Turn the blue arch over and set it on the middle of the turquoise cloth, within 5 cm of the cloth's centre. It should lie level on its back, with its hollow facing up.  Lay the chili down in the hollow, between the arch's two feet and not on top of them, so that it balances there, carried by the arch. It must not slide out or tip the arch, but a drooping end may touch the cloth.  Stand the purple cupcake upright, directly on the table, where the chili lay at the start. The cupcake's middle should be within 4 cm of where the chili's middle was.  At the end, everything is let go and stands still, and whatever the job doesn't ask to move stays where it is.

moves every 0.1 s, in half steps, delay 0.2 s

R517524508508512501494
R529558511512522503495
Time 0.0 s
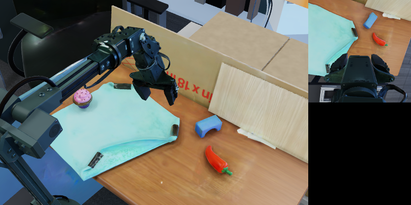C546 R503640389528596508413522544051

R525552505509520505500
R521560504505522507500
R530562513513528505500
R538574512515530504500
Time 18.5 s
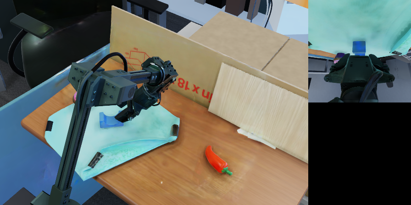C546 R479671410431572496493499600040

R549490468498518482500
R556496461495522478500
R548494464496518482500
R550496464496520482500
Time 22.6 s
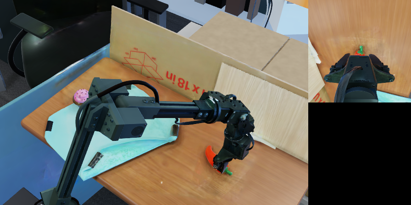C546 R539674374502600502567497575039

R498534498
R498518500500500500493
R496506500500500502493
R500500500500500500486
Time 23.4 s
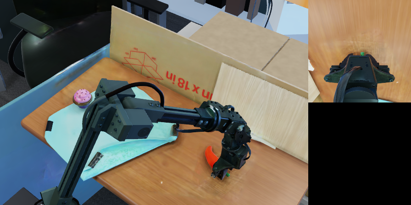C546 R538681373501600502567498574025

R500500502500500500493
R500500500500500500493
R483466510500506500493
R468432520500510500490
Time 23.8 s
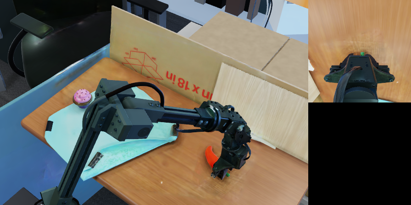C546 R538681373501600502567498574024

R453436526502512498490
R440456535502512496490
R435476532500510500490
R437480531502510498490
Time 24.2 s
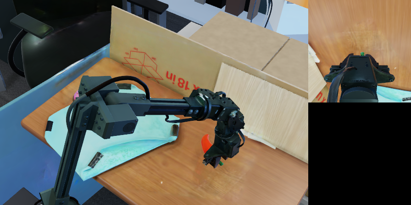C546 R531672377501600502576498565024

R435478532502510498490
R431482534502510500490
R430484534502510498490
R427486533502510498490
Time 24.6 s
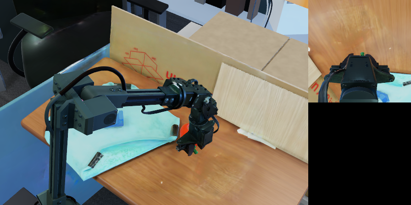C546 R518670383500600502582499557024

R428484535502510498490
R430486534502510498490
R427490533502510498490
R427492531502512500490
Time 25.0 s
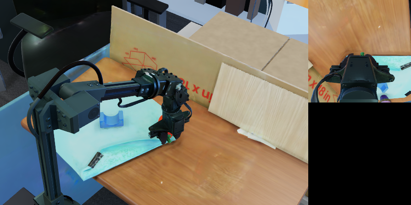C546 R506668388499600501587500549024

R429494532502512498490
R427494533502510498490
R431496530502508498490
R439500527504508500490
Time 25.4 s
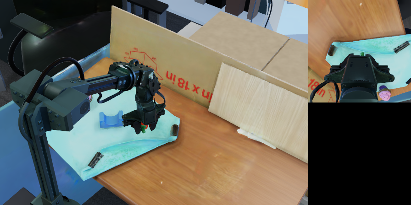C546 R490668395499600501593501536024

R448502522504508500490
R456502517502506500490
R463502514502504500490
R475502511
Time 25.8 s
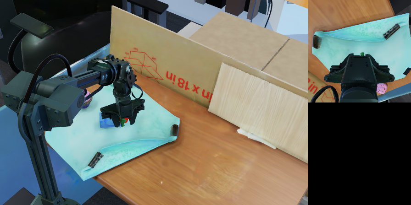C546 R480669400499600502596500529024

R481506508
R485508506500502500490
R484510504
R484512504
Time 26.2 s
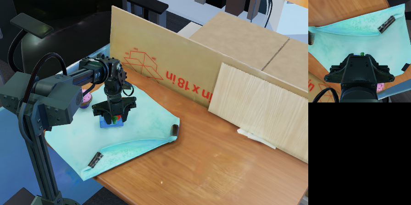C546 R476669402499600503596500527024

R485510506502500500490
R485510506
R486510504500500500490
R492506501
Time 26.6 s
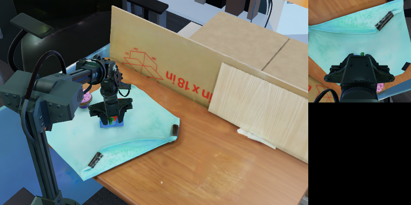C546 R474671403499600504597500526024

R494502501
hold
hold
hold
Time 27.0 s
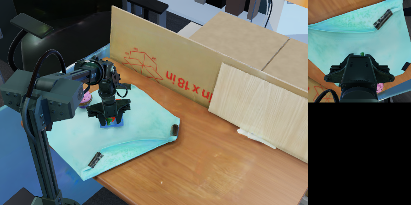C546 R473672403499600503597500525024

hold
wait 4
R505510495500498500490
R511520493500494500490
R511522493498494500490
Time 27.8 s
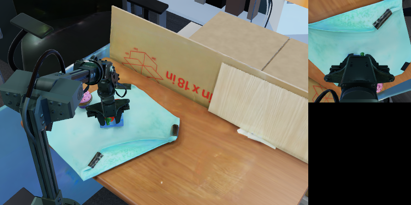C546 R473672403500600504597499526024

R507522495
R506520497
R504520498
R506512497500498500514
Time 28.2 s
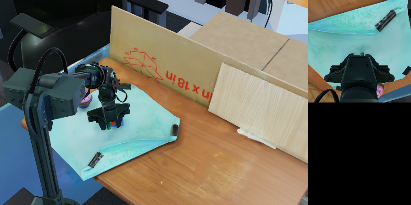C546 R473677403499600504596500528024

R504504500500498500508
R504502498500500500505
R506502497
R506502497
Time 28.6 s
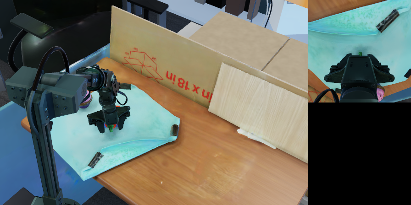C546 R473678403499600504596499529032

R504500498
R500460500
R494420503500498500500
R477424529502496500518
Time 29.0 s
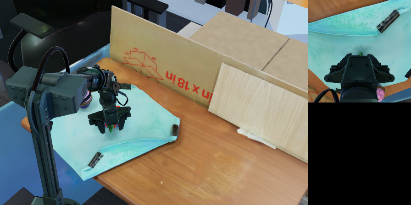C546 R473678401499600501596501528032

R464444555508494499518
R460468551504494500511
R456482551500494500500
R454488558500494500500
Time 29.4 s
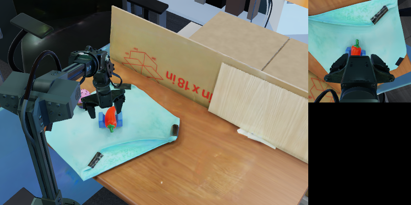C546 R469666407499600503595500531049

R449490562502492500500
R452498556502494500500
R457502549
R464504540500496500500
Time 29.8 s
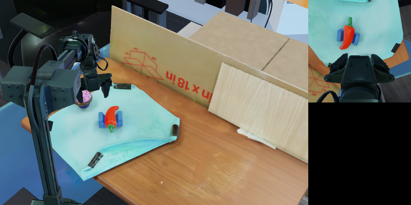C546 R460664418498600504594500535050

R472502534
R478500523500496498500
R484506516
R487510512
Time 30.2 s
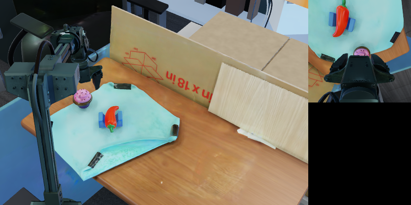C546 R455666424499600503593500537050

R489512511
R491510511
R491508511
R489508511
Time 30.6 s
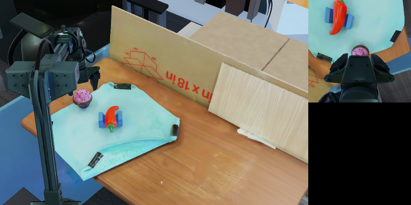C546 R454668425499600501593501537050

R489508511
R491502509
R493498507
R495496507
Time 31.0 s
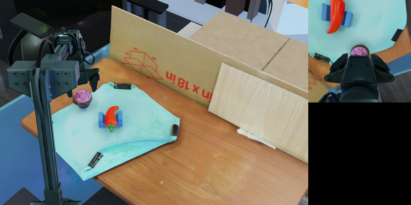C546 R453670426499600500593501537050

R495494507
R495494505
R495496505
R496498502
hold
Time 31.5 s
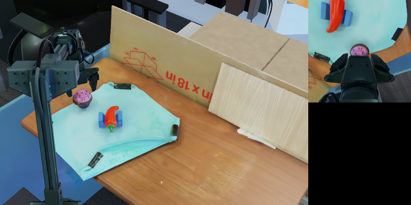C546 R453670427499600501593501537050

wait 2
R504514500
R510528497
R509534495
R507528495
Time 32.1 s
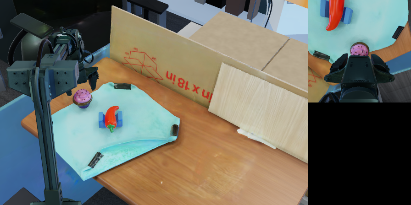C546 R453671429499600504593499537050

R505518493496500500495
R503510494496498500495
R504504496498500500493
R504502496498500500493
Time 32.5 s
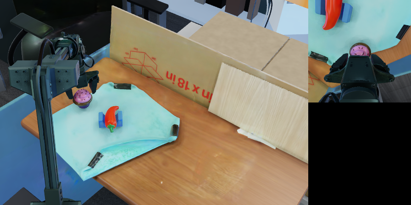C546 R452674429499600504593500538046

R504504496498500500493
R504504496498500500493
R504502496498500500495
R504502496500500500495
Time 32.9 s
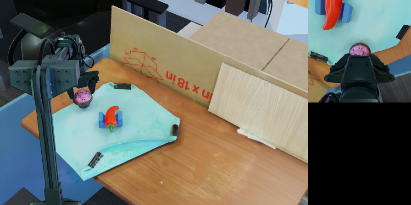C546 R452674429499600504593500538041

R506460497500500500506
R508418499
R529418489
R548436480508500501500
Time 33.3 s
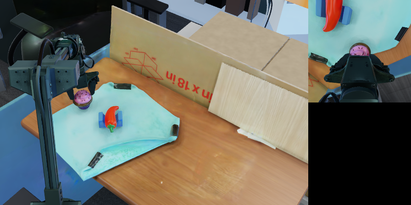C546 R453671426499600498593502538041

R551460472
R553470468
R556474465
R560474465
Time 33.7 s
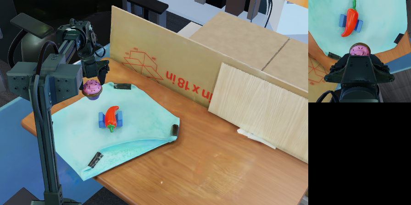C546 R461662423499600503592499539041

R564476464
R562480463
R564482460
R539486475
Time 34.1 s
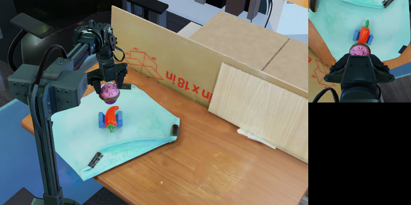C546 R475658415500600503592499539041

R540488477
R551490470
R562488461
R541488475
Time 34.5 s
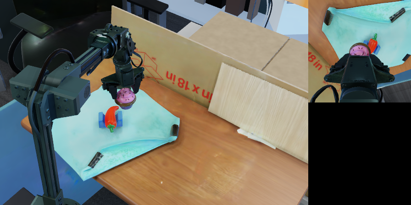C546 R483657411500600503592498540041

R540496477
R553502472
R567504466
R544502477
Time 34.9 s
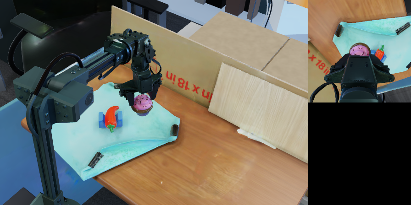C546 R495657404501600502592499540041

R540502479
R554504476
R569506470
R548502478
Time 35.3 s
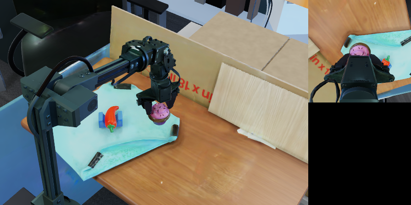C546 R504658397500600501592499540041

R544506481
R554510478
R565514470
R567518466
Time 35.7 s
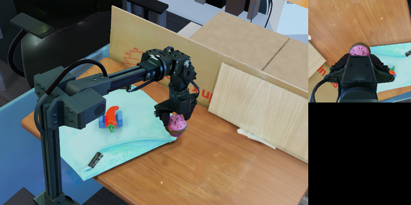C546 R514661392500600500592500540041

R565518468
R555514473
R548514476
R544514481
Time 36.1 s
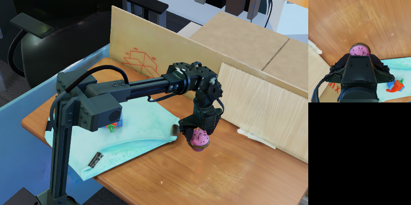C546 R526665384499600500592501539041

R538512483
R531508488
R519512494
R514514496
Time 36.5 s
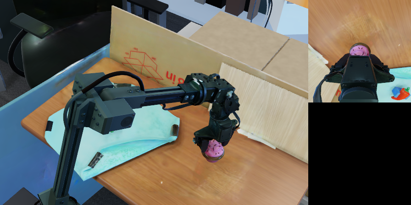C546 R532668381499600500592501539041

R508514499
R506512499
R506512499
R506512497
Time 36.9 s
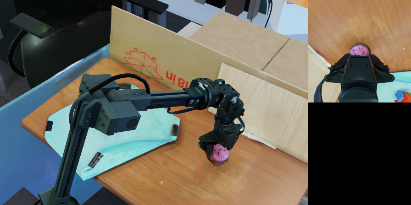C546 R535670380501600501592499538041

R506510497
R504508498
hold
hold
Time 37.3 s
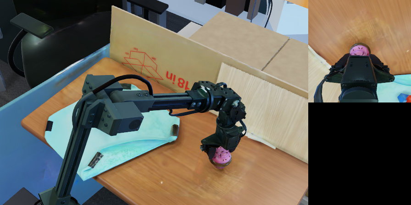C546 R536672380502600501592498538041

hold
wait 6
R500500502500500500514
R500498500500500500510
R500500500500500500507
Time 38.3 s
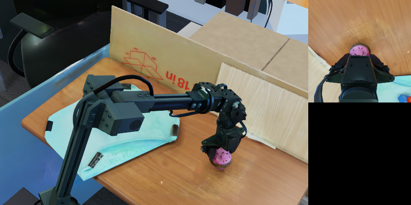C546 R536672380502600501592498539043

hold
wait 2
R502478502
R504456502
R496438504
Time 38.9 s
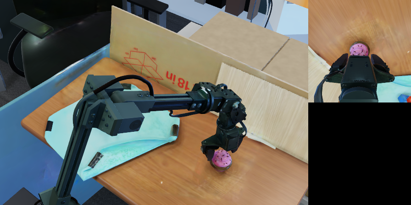C546 R536672380502600501592498539050

R493424509
R482416502
R473412497
R482442498
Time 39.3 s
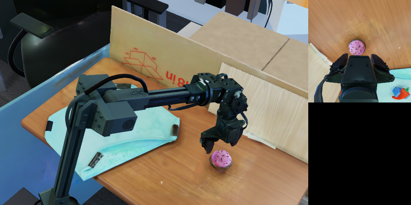C546 R534662379499600500592501538050

R495472505
R497490508
R497494508
R497494506
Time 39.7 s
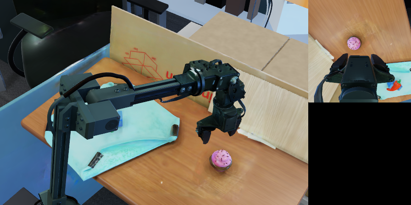C546 R532655378501600501592499538050

R498492504
R498496504
R498498502
hold
hold
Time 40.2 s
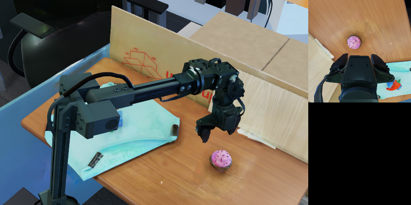C546 R531654378501600501592499539050

hold
hold
hold
hold
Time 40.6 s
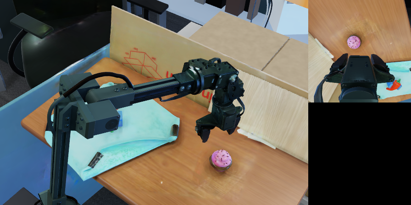C546 R531654378501600501592499539050

hold
hold
hold
hold
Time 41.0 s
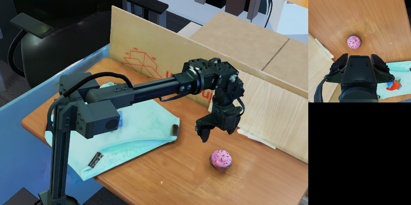C546 R531654378501600501592499539050

hold
hold
hold
hold
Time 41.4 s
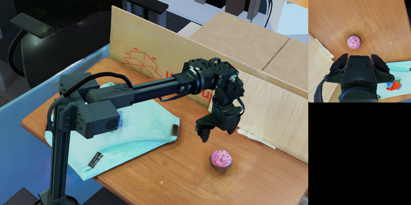C546 R531654378501600501592499539050

done
